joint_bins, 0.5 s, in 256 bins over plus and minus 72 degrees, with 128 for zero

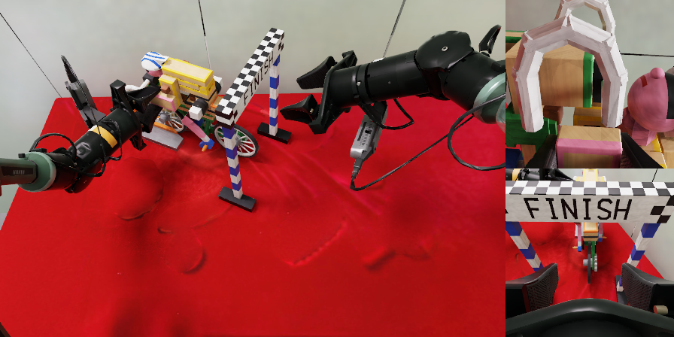R joints 14 104 -80 58 48 95, 423 -66 248, 35 74 -57, 90 -43 0, 67. L joints 3 119 -56 38 -56 -108, 510 208 168, 82 -56 -11, 10 -5 99, 32. Camera 13 -3 693, 52 3 -85, -1 -100 -4

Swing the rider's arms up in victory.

128 128 128 128 128 128 172 133 130 123 135 128 123 77
